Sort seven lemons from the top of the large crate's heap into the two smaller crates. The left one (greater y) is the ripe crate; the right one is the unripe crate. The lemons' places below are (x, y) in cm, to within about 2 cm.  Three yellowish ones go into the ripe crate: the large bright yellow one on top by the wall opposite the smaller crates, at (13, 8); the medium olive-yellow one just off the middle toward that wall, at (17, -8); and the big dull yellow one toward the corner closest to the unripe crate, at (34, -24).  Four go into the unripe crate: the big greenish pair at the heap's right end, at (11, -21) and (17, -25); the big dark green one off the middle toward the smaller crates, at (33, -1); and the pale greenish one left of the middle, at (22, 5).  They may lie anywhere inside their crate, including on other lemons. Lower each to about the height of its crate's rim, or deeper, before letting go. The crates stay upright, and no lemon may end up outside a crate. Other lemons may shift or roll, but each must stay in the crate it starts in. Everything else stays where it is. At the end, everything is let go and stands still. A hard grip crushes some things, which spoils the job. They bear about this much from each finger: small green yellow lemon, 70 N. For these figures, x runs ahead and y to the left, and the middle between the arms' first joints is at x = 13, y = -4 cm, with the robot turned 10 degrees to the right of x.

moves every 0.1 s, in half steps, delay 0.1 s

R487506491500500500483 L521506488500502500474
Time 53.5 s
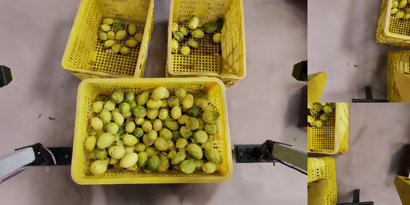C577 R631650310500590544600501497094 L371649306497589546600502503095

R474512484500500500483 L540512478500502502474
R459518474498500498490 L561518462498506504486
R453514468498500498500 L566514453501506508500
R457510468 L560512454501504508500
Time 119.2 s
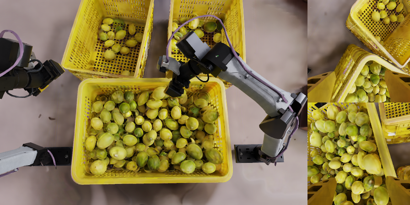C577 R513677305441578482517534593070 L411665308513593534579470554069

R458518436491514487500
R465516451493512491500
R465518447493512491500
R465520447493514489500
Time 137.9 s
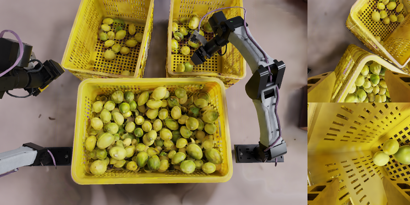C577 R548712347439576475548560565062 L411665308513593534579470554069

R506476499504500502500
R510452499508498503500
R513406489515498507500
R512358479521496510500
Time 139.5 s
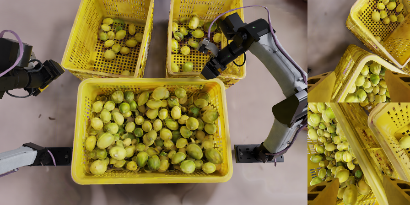C577 R550681318444578472541555572062 L411665308513593534579470554069

R511480429505494487500
R513486412502492484500
R507482433505494487500
R507484433505494489500
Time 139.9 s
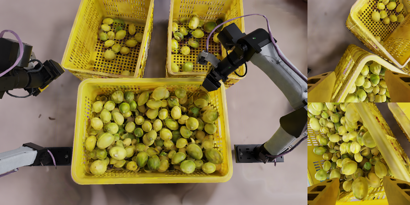C577 R550680306449580468540555573062 L411665308513593534579470554069

R511490429503494488500
R512494414501492486500
R508488435505494487500
R508490435505494487500
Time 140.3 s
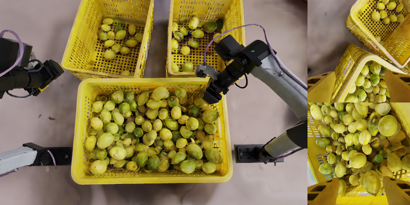C577 R550679294454581464539555574062 L411665308513593534579470554069

R511494433503496488500
R514498416501494486500
R512494435503494488500
R510496437505494489500
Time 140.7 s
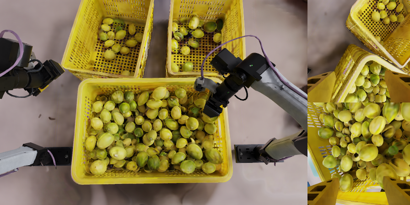C577 R550679281460583460539555574062 L411665308513593534579470554069

R509502433505494487500
R512510418503494486500
R510504439503496490500
R509514447505498491500
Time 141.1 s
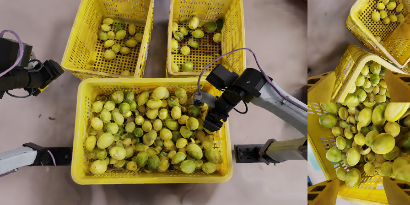C577 R551680269467584456538554575062 L411665308513593534579470554069

R507524449505500491500
R507532445505498491500
R501526452507498493500
R500512478510502497500
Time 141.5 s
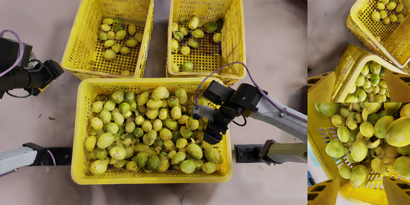C577 R552685258473584453539554575062 L411665308513593534579470554069

R497512490510504501500
R497516494510504501500
R497518490508502499500
R495516492508500499500
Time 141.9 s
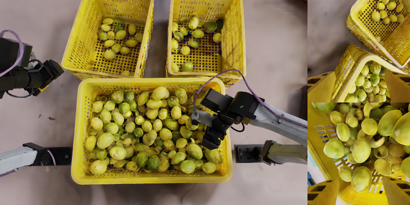C577 R552688254474584453540554574062 L411665308513593534579470554069

R496512496510500501500
R498512496510500501500
R500512496510500501500
R500510496508500501500
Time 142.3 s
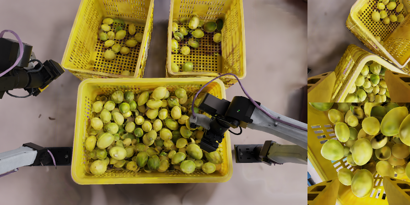C577 R551691252475585453540553574062 L411665308513593534579470554069

R500506498508502501500
R498502502510502501500
R500498502510500501500
R500496504510500503500
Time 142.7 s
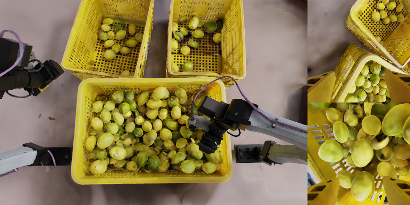C577 R550693251475585453541553574062 L411665308513593534579470554069

R503494506508500503500
R505494506508500501500
R505494506508500501500
R505496506508500501500
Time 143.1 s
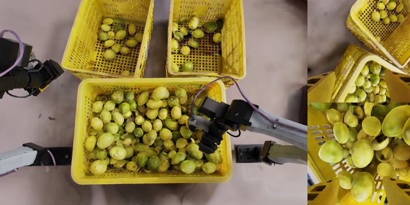C577 R550693251474585454541552575062 L411665308513593534579470554069

R502498504
hold
hold
hold
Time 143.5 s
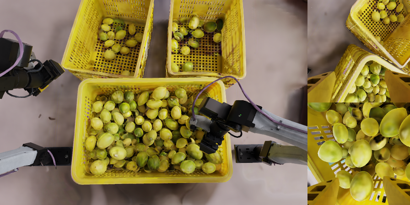C577 R551692252474586457540550577062 L411665308513593534579470554069

hold
R491526489496498496500
R484550477493496495500
R481568468493496495500
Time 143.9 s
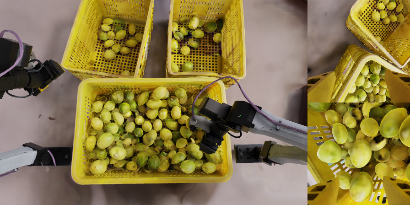C577 R550693251474587457540550577062 L411665308513593534579470554069

R479568470496500496500
R476556476
R475538486
R475532490
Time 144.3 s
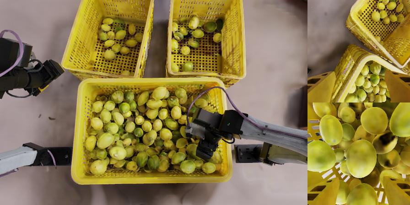C577 R549703245478587455540550577062 L411665308513593534579470554069

R481530492
R485530491
R487528493
R489526495
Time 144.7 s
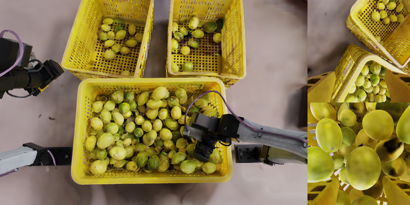C577 R547707243476586455540550577062 L411665308513593534579470554069

R489524495
R491524493
R493522493
R494518497
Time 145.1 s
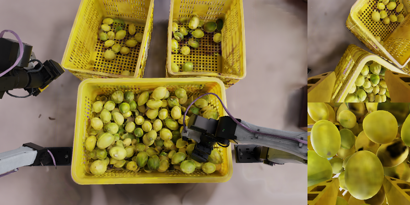C577 R546709242476586456540551577062 L411665308513593534579470554069

R496514500
R496512500
R498510500
R500510500
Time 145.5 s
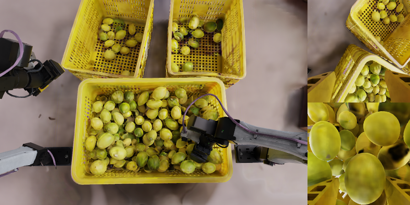C577 R546710242475586456540551576062 L411665308513593534579470554069

R500508500
R500504500
hold
hold
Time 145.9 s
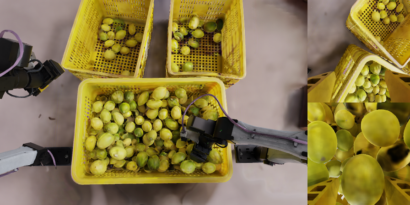C577 R546711242476586455541551576062 L411665308513593534579470554069

hold
R500500500500498500494
R500500500500498500494
R500500500498500500488
R498498500500500500488
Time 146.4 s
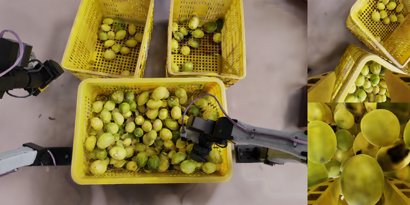C577 R546711242477586455541551576055 L411665308513593534579470554069

R498498500500500500488
R498498500500500500488
R498498500500500500488
R498498500500500500494
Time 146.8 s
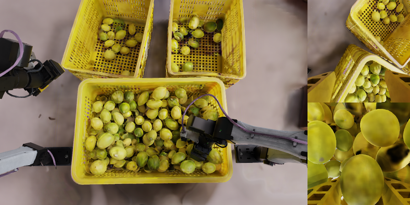C577 R546711242477586455541550576050 L411665308513593534579470554069

R498498500500500500494
R498498500498500500494
R498498500498500500504
hold
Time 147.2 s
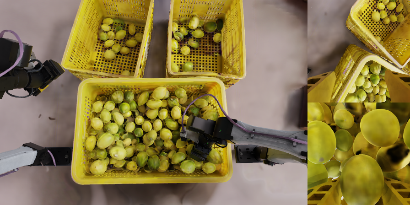C577 R546711242477586455541550576050 L411665308513593534579470554069

hold
hold
R499476512500500504500
R500452524
R504414536501498508500
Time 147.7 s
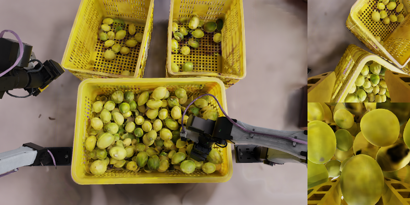C577 R546711243478586455541550576050 L411665308513593534579470554069

R506384546501498512500
R512360543502496516500
R519346534502496516500
R526356542502498516500
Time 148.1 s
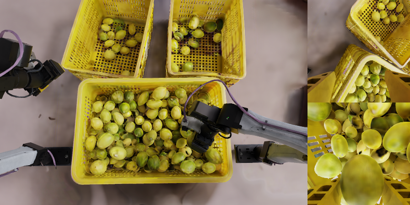C577 R544695252472586458540550576050 L411665308513593534579470554069

R534372555504500516500
R537410565503502512500
R535440567505500512500
R528462562503498510500
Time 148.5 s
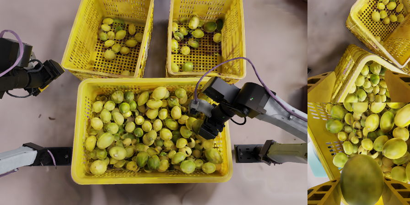C577 R546676265462585464539550577050 L411665308513593534579470554069

R518478540501496508500
R513484547503496510500
R509484555505496512500
R509480571508498515500
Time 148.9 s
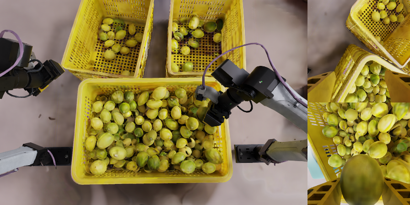C577 R549674276460585467540549577050 L411665308513593534579470554069

R506482558505498514500
R508486558507498513500
R508486560507498513500
R507486572509500513500
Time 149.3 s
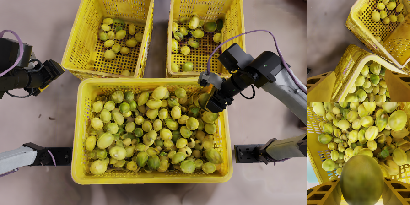C577 R551673288455585471540547578050 L411665308513593534579470554069

R506488558507500511500
R506490558507500511500
R504490562507498513500
R503490576510500515500
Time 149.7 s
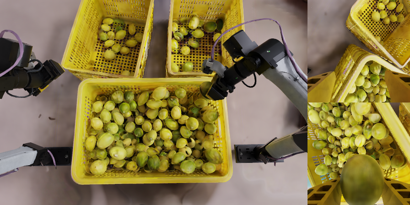C577 R553672299452584476540545579050 L411665308513593534579470554069

R504490560507500513500
R506494560507500511500
R502492564509500513500
R501494576509500513500
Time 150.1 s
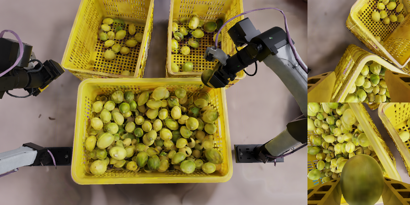C577 R555673310449584480542544580050 L411665308513593534579470554069

R502496558507500511500
R504500562505500512500
R504502562505500512500
R503502576507502513500
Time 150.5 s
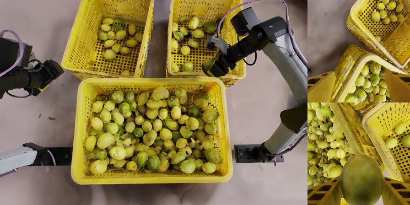C577 R556674323446583485542541581050 L411665308513593534579470554069

R501504556503500510500
R503514556501502510500
R503520556501500508500
R504530564501502510500
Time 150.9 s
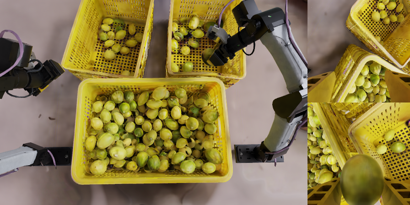C577 R557677335444582489543540581050 L411665308513593534579470554069

R501522546499500508500
R501538534495502507500
R498548524493502507500
R496564524491502507500
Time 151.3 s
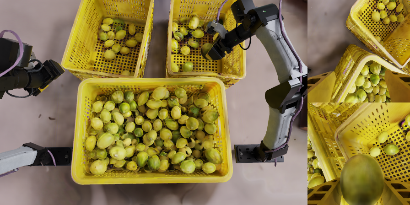C577 R559685343443582489545541579050 L411665308513593534579470554069

R494554519493502507500
R493566513488502503500
R493568509486502501500
R493570507484502500500
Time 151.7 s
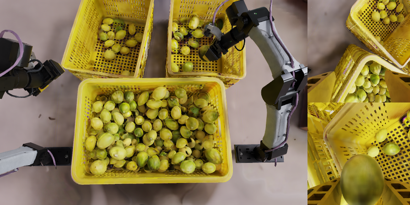C577 R558694346444582486545544577050 L411665308513593534579470554069

R493568507484502500500
R492540505488502501500
R492522503492504503500
R492512501494504501500
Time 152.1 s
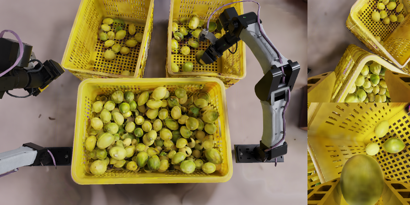C577 R558706346446582480547549574050 L411665308513593534579470554069

R492514499492502501500
R494520501492502501500
R496522496490502499500
R497520492490502499500
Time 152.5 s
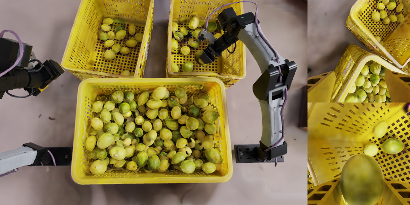C577 R558709348446582479547550573050 L411665308513593534579470554069

R495514492490502499500
R495512492492502499500
R495512492492502499500
R495508490492502499500
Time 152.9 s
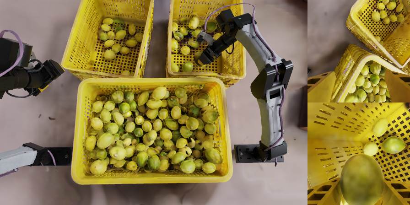C577 R558711348447582478548551572050 L411665308513593534579470554069

R495504490492502499500
R495500492494502499500
R497498490
R497498490
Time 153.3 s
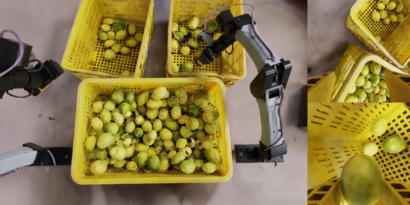C577 R558712348447582477548552571050 L411665308513593534579470554069

R497500490
R497500490
R497500492
R498500496
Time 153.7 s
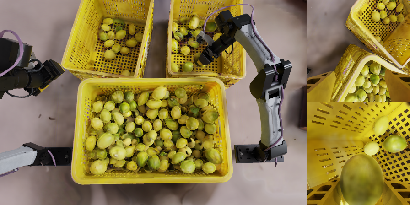C577 R557712347447581476549552570050 L411665308513593534579470554069

hold
hold
R500500500500500502514
R500500500500500502514
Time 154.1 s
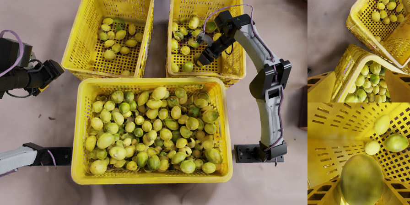C577 R557712347447581475549553569052 L411665308513593534579470554069

R500500500500500502509
hold
hold
hold
